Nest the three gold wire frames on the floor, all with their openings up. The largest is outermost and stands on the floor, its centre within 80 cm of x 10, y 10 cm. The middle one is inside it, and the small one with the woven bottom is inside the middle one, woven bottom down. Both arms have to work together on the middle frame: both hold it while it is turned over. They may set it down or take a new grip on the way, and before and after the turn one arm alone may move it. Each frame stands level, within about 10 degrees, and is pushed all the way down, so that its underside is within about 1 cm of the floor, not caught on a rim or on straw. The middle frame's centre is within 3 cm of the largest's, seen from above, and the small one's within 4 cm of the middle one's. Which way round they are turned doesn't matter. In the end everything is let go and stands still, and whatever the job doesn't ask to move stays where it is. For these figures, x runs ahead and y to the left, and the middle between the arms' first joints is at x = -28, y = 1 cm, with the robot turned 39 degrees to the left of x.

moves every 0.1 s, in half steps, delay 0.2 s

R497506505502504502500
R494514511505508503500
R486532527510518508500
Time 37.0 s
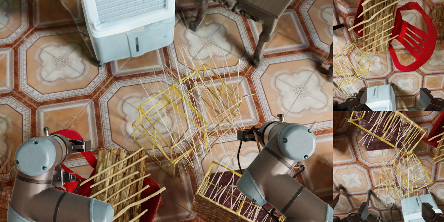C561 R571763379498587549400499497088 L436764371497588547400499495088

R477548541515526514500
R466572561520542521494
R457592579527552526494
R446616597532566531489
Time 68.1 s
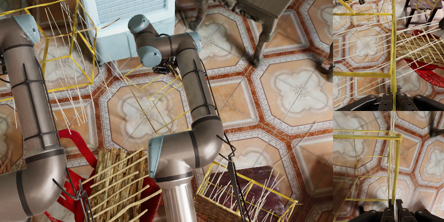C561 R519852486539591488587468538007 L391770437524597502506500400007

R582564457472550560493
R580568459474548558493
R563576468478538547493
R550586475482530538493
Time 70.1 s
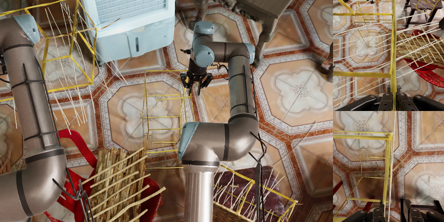C561 R536876478492593465599512508034 L391770437524597502506500400007

R491500497
R481500495
R471500495
R463492496
R457484499
R463462507
R468442516
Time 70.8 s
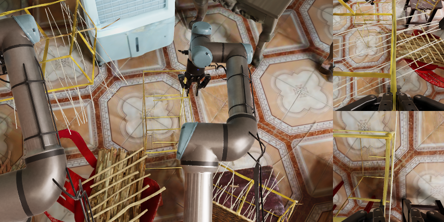C561 R532876477492593464599512508034 L391770437524597502506500400007

R464428517504500499500
R458420516508500499500
R427426503515502495500
R397432490521504494500
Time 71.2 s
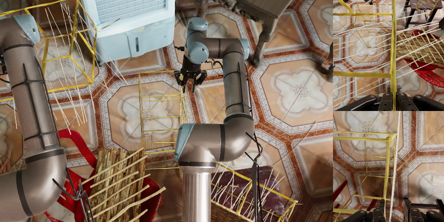C561 R528870479492593465599512508034 L391770437524597502506500400007

R361444474529504493500
R333458461535504492500
R314468450539506491500
R305472443541506491500
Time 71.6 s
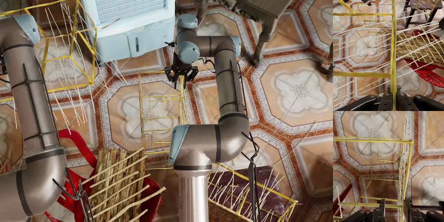C561 R515863478494596474599508507034 L391770437524597502506500400007

R315476444539506491500
R326478446537504491500
R360482456529504493500
R392486464523502494500
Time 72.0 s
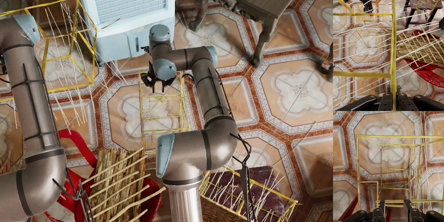C561 R493860471497599490600503506034 L391770437524597502506500400007

R429488476515502495500
R457492485510502498500
R476492492506500499500
R489494496
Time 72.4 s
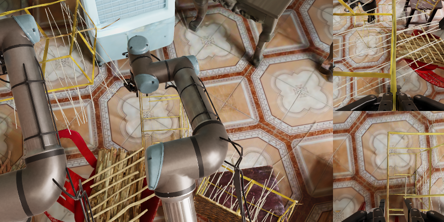C561 R480859468500600498600500505034 L391770437524597502506500400007

R496494499
R498494498
R498494498
R500496500
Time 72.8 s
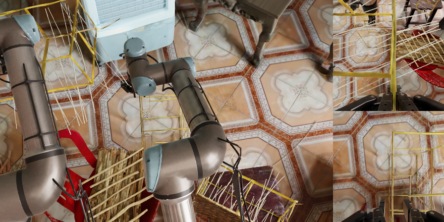C561 R479859467500600500600500505034 L391770437524597502506500400007

hold
hold
hold
hold
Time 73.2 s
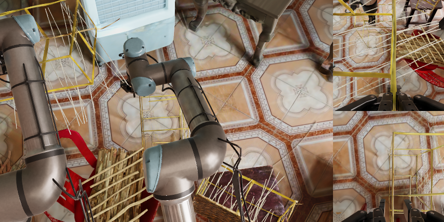C561 R479858467500600500600500506034 L391770437524597502506500400007

R502512500
R502522502
R504550501
R507578503
R506596501
R506604501
R504588499
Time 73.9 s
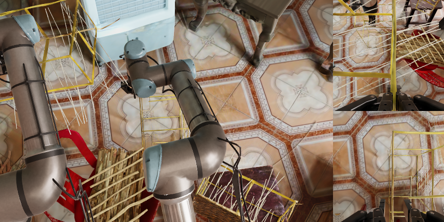C561 R479864468500600500600500505034 L391770437524597502506500400007

R504572499
R502548500498500500466
R502530500498500500466
R502518498498500500466
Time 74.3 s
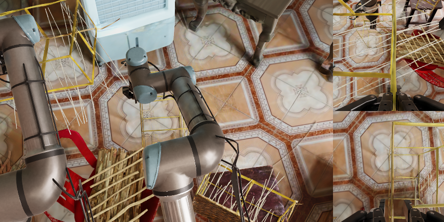C561 R480873468500600500600500505034 L391770437524597502506500400007

R500510498
R500506500498500502475
R500504500500500500490
R500504500500500500493
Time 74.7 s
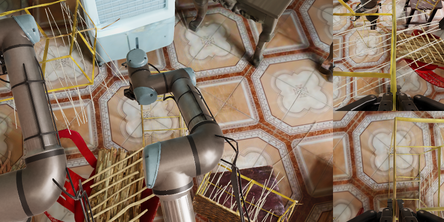C561 R480875468500600500600500505007 L391770437524597502506500400007

R502504500500500500493
R502502500500500500493
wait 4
R500490498
R500480500
R500454500500500502493
R498430502499500504493
R498414513501500516493
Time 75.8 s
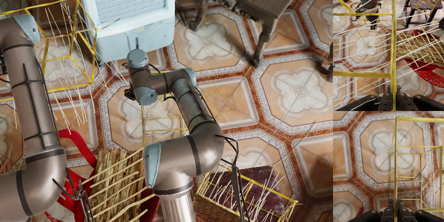C561 R480875467499600499600501505007 L391770437524597502506500400007

R498406523501500526493
R500420535500500545493
R502436544498500559493
R505452552498500571493
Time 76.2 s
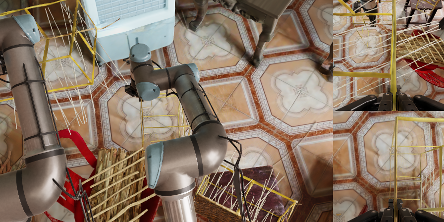C561 R480866469492600499600508505007 L391770437524597502506500400007

R508464557498500580493
R528482556498500582493
R548502550496500582493
R582526540498500578493
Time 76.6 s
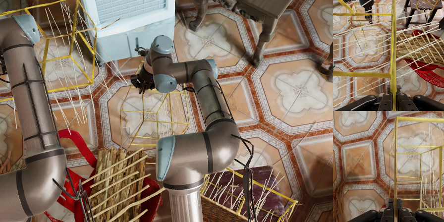C561 R481861475463593497593537505007 L391770437524597502506500400007

R609544531497500572493
R636560522499500561493
R655568517499502551493
R669572515499502539493
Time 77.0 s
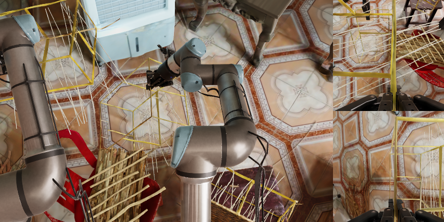C561 R491865479436577495577564504007 L391770437524597502506500400007

R679574513499502529493
R683576512499502518493
R683574512500500510493
R679580511502500502493
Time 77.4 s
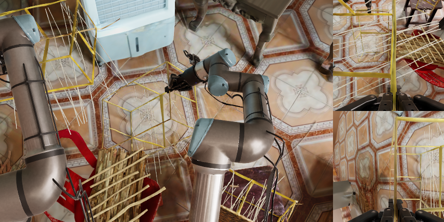C561 R512874481425566495566575503008 L391770437524597502506500400007

R675584512501500494493
R666592509501500486493
R660598510502500479493
R652604509503500471492
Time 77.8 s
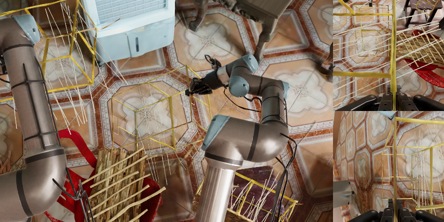C561 R534884482425566496566575503008 L391770437524597502506500400007

R648610510502500465492
R642616509503500459492
R638620510504500453492
R632624509503500447491
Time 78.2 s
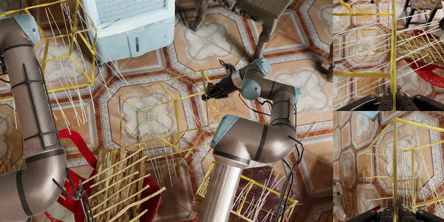C561 R552897483433574496574567504010 L391770437524597502506500400007

R626626510504500442491
R616624510504500442491
R605620510504500442491
R593612508505500446491
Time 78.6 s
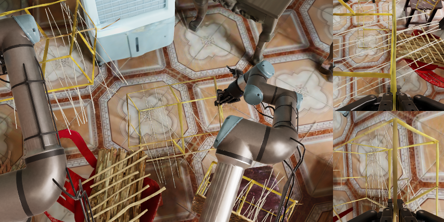C561 R567913484451587497587549505010 L391770437524597502506500400007

R581604508503500451491
R566588506503500459491
R554576507502500465492
R540556507502500475492
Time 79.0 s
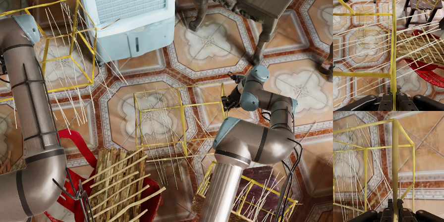C561 R578927484472596498596528506009 L391770437524597502506500400007

R527540505501500484492
R517526505502500489526
R509516505501500494526
R505508503501500496526
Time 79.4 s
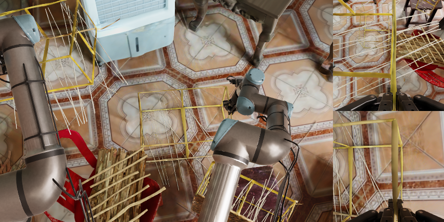C561 R583934484481598498598519506008 L391770437524597502506500400007

R503502504502500498527
R501500504500500500522
R498498502500500500506
hold
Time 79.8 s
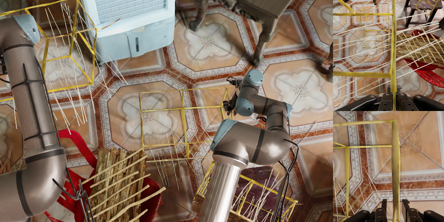C561 R584935485483598499598517506034 L391770437524597502506500400007

hold
hold
hold
hold
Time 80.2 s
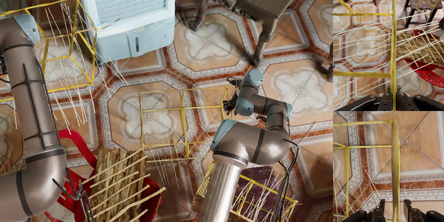C561 R584935485482598498598518506034 L391770437524597502506500400007

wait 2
R502494502
R502488502
R504470501
R509452503
R510420500
R510394500
R510362500
R510338498
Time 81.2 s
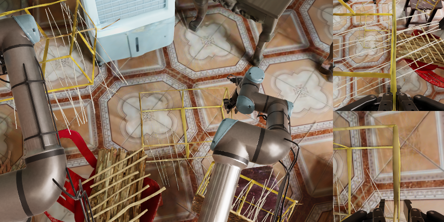C561 R584928485482598499598518506034 L391770437524597502506500400007

R509330484496498501506
R509328470492494503506
R511352437483486507512
R512374410473480511512
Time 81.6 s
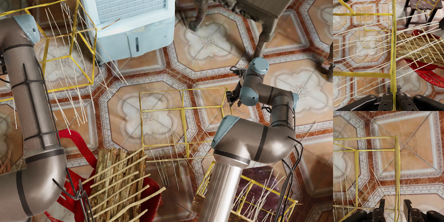C561 R585909484482598498598518506034 L391770437524597502506500400007

R513408368462470517516
R515436335454464525513
R514454303445456532512
R512464281440452539509
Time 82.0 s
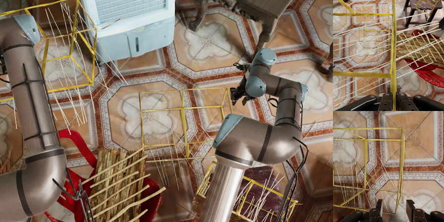C561 R586895472478596484596524513047 L391770437524597502506500400007

R510458269439450547506
R507450263439450556500
R503432266440452563500
R500416270441454569500
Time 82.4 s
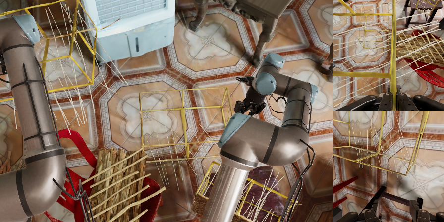C561 R587891446469584456587544523055 L391770437524597502506500400007

R498394281444458575500
R497378289445462581500
R498358305448466586500
R500344315451470590500
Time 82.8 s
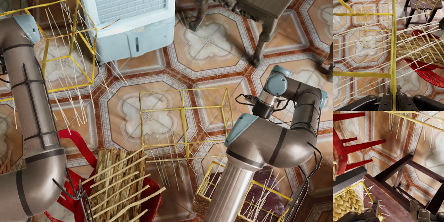C561 R587881419459559431565572523055 L391770437524597502506500400007

R501340337455476589500
R505340355459482587500
R508356383465488577500
R507370405470492568500
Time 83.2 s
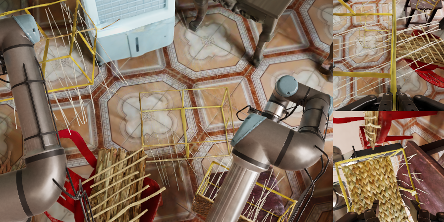C561 R587864397452526416532594512055 L391770437524597502506500400007

R508400432477496551500
R508424452484496537500
R505452471490498524500
R503472483494498513500
